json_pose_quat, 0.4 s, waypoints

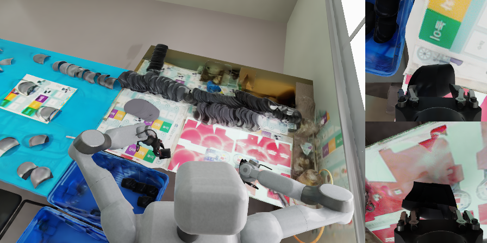R 410 -391 86, 40 -29 -87, 57 82 -1, 53. L 502 151 93, -1 -34 -94, 100 -1 0, 66. Camera -88 24 1332, 56 0 -83, 2 -100 1
{"right": {"position": [0.410, -0.391, 0.086], "rotation": [0.241, 0.287, 0.923, -0.082], "gripper": 0.053}, "left": {"position": [0.502, 0.151, 0.093], "rotation": [0.120, 0.701, 0.693, -0.122], "gripper": 0.066}}

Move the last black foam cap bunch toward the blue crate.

{"right": {"position": [0.415, -0.389, 0.099], "rotation": [0.248, 0.291, 0.921, -0.076], "gripper": 0.012}, "left": {"position": [0.504, 0.149, 0.103], "rotation": [0.124, 0.701, 0.691, -0.122], "gripper": 0.026}}
